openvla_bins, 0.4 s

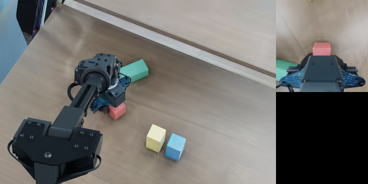R -57 21 911, 1 46 89, -74 60 -30, 30. Camera 851, 0 -46 -89

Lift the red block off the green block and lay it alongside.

128 129 130 128 128 128 0
